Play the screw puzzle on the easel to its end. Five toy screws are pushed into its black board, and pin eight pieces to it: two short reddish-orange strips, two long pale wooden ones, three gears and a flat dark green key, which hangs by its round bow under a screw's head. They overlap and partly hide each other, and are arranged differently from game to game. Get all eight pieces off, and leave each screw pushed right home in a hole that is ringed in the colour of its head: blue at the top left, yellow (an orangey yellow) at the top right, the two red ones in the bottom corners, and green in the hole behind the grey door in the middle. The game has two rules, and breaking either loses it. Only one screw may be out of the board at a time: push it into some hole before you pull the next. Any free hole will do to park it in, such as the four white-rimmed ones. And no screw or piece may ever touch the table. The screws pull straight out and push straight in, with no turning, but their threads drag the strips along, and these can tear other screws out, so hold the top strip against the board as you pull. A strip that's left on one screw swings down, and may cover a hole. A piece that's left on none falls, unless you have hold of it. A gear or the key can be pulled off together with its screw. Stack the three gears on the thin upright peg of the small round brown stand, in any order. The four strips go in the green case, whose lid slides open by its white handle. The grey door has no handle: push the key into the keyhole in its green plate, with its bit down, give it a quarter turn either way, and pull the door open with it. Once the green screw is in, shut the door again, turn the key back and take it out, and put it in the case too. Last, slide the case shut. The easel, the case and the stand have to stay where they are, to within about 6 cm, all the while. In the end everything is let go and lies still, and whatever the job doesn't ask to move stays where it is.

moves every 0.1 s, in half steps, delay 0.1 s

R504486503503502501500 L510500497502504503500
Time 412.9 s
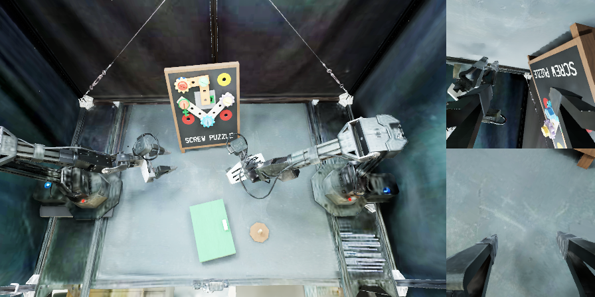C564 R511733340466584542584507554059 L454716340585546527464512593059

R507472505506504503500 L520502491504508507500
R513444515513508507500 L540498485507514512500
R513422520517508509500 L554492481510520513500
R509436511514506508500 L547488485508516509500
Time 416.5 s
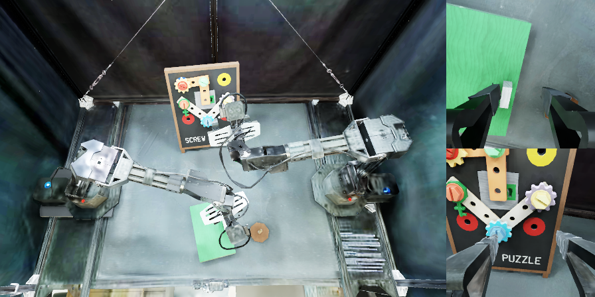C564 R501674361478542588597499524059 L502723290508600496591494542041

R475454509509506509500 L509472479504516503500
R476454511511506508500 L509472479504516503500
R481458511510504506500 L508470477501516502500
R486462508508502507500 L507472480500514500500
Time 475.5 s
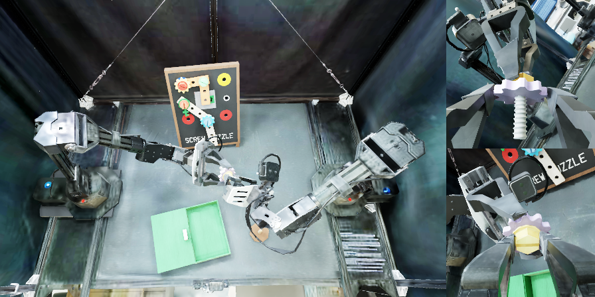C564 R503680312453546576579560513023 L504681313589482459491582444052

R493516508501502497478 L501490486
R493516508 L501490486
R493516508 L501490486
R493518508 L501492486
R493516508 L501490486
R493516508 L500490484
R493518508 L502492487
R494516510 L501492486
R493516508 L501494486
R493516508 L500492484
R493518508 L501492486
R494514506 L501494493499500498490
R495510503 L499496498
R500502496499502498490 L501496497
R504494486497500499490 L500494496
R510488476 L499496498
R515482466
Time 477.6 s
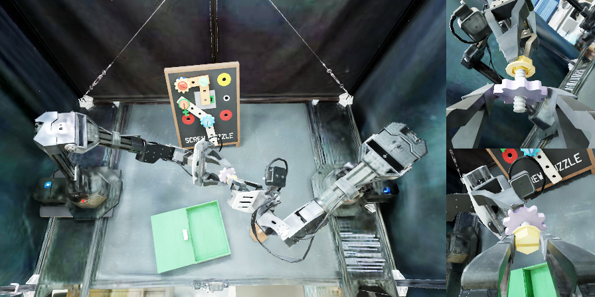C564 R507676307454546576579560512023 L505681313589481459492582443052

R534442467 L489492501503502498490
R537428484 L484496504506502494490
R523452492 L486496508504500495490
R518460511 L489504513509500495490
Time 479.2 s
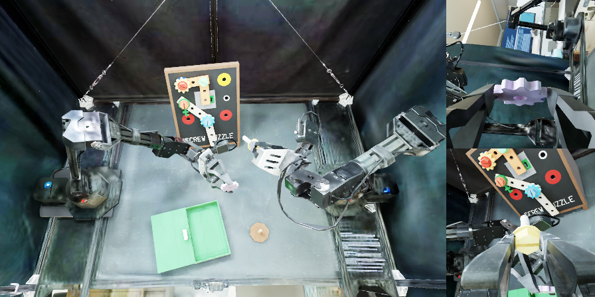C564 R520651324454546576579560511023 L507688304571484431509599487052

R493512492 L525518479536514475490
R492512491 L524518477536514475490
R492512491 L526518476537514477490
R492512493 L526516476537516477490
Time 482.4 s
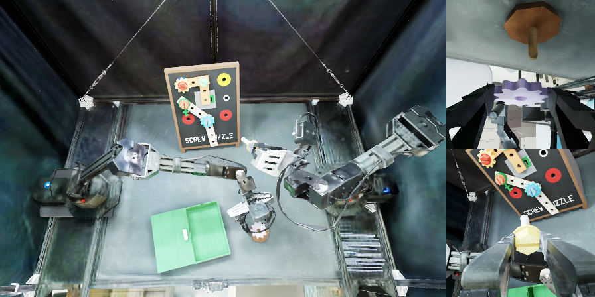C564 R520652323454547576579560511023 L529721276532565431590501543052

R498504497 L504502500
R498504497 L505498502
R497506499 L504494500
R496506497 L506490503
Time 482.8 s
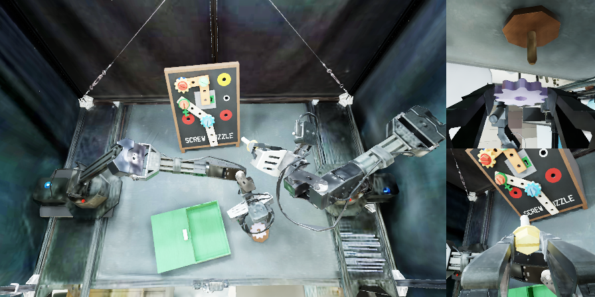C564 R520652323454547575579560511023 L529723276532565431591500542052

R495504496 L507488508
R497504495 L507488508
R498504497 L508484507498494497490
R498504497 L509484504498494497490
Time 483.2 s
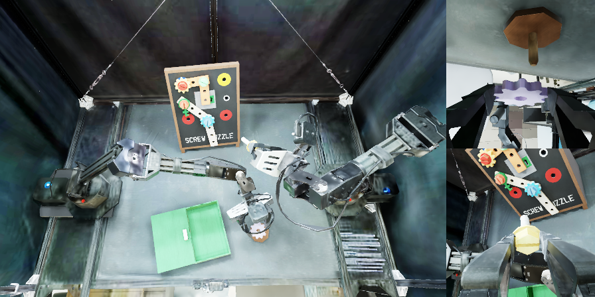C564 R519652323454547576580559512023 L529723276532565431591500542052

R498502497 L508484507498494497490
R496504497 L507484508
R496504497 L507484505
R498504497 L507484505
R498504497 L508482507498496497490
R498504497 L507484508
R498502497 L508482507
L507484505
L507482505498496497490
L507486505
L508486507498494497490
L508482507498496497490
L507484505
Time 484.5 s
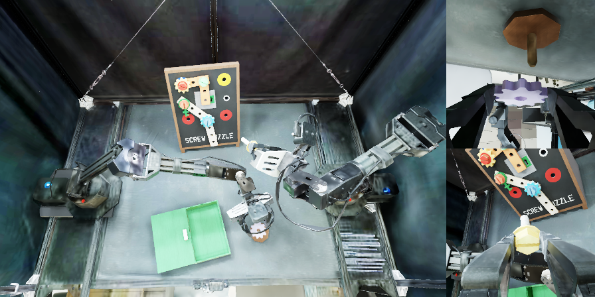C564 R519652323454547576580559512023 L529723277532565431590500543052

L507484508
L508482507498496497490
L508484507498496497490
L508482507498496497490
L510482506498496497490
L508484507498496497490
L510482506498494497490
L508484507498494497490
L507484505
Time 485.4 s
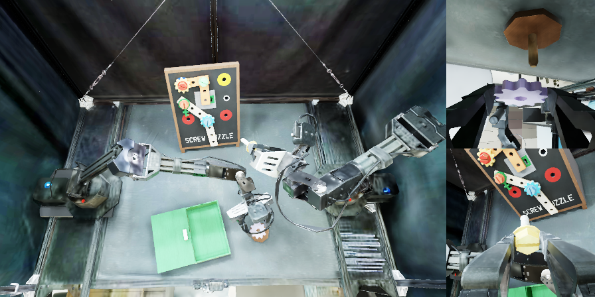C564 R519652323454547576580559512023 L529723276532565431591500542052

L508484507
L507484505
L506484506
L510486510496494497490
L515488515496494497490
L517490518496492500490
L520490519495492498490
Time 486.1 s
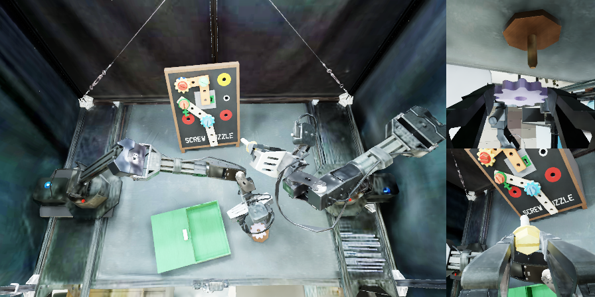C564 R519652323454547576580559512023 L529724276532565431590501543052

L521486513496492497490
L521486509498494497490
L519486505498494497490
L515490503498496497490
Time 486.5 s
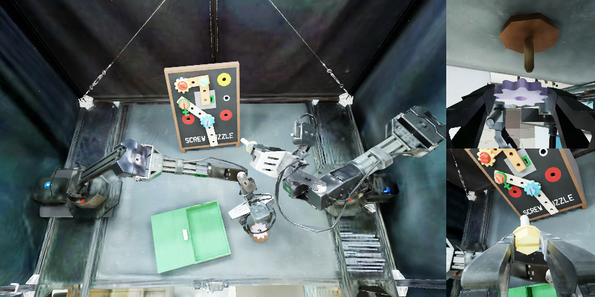C564 R519652323454547576580559512023 L530725277532565431590502543052

L512494505498496497490
L510490506498496497490
L510492506498496497490
L510498506498496497490
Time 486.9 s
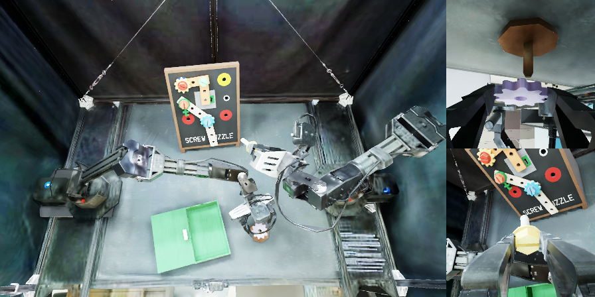C564 R519652323454547576580559512023 L531727277532565431590502543052

L512496505498496497490
L509500504498496497490
L510500506498496497490
L508500507498496497490
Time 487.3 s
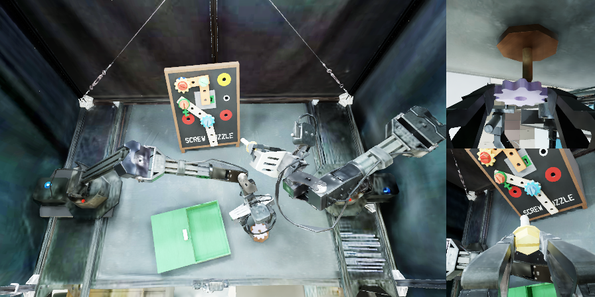C564 R519652323454547575580559512023 L531728277532565431590502543052

L507502505
L507502505496494497490
L506504506496496497490
L506506506503496501490
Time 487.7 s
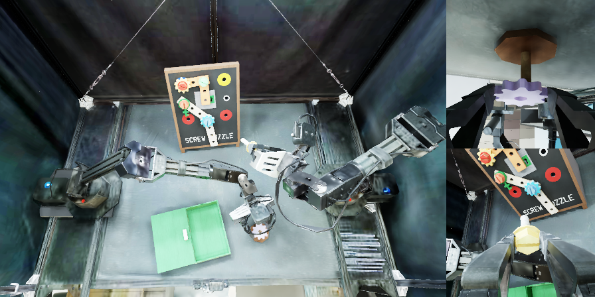C564 R519652323454547575580559512023 L531730276533564431590501543052

L506508506512496505490
L500500500500500500490
L500500500500500500490
hold
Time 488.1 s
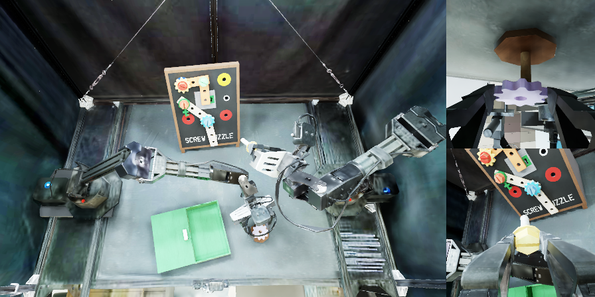C564 R519652323454547575580559512023 L531730276532566432591500542051

hold
hold
L502492503
L504482503500498500490
L504478507
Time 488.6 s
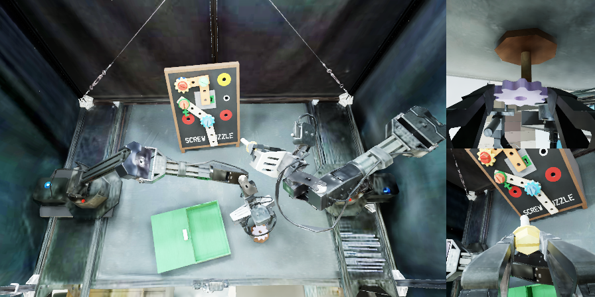C564 R519652323454547575580559512023 L531730276532566432590501543051

L507470508499496498490
L508464509496494497490
L506462510496494497490
L506456510495494496490
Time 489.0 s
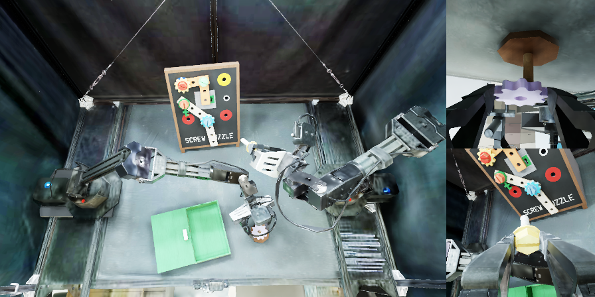C564 R519652323454547575580559512023 L531730276530567432590503543051

L506456515495494496490
L508454514494494494490
L511456515494492494490
L512460516497492495490
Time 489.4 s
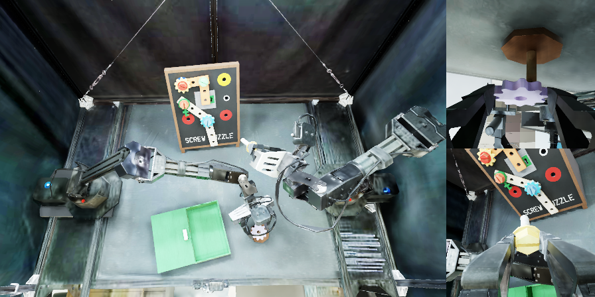C564 R519652323454547575580559512023 L530729276530566431590504543051

L512460516497494495490
L511466512499496494490
L510472510499496494490
L512470509499496494490
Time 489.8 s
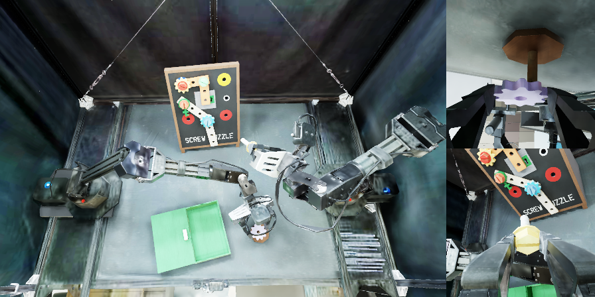C564 R519652323454547575580559512023 L530729276530566431590505543051

L510470510499496494490
L510472510499496494490
L511472508499496494490
L511470508499496494490
L511472508497496495490
L511472508497496495490
L512468509498496492490
L512472509499496494490
L511470508499496494490
L512470509497496495490
L511470508497496495490
L512470509497496495490
L512470509499496494490
L512470509498496492490
L512470509497496495490
L511468508499496494490
L512472509497496495490
L512472509497496495490
L511470508497496495490
L514470508498494492490
L514470508498496492490
L511470508497496495490
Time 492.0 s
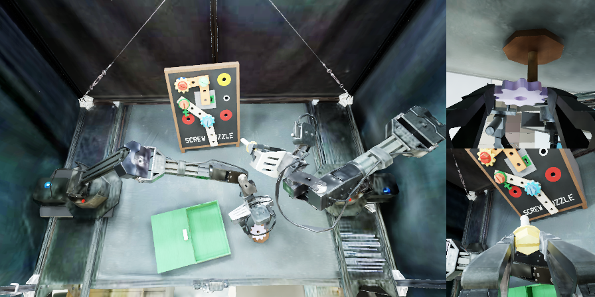C564 R519652323454547575580559512023 L530729276530566431590505543051

L509472509497496495490
L512470509497496495490
L512472509499496494490
L511472508499496494490
L516464512498494492490
L517460514497494490490
L519454514497494490490
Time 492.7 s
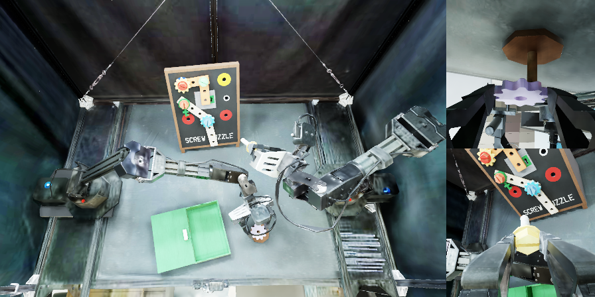C564 R519652323454547575580559512023 L530729276530566431590505543051

L519452514496496489490
L521446518498494488490
L524442519497494486490
L523440521497494486490
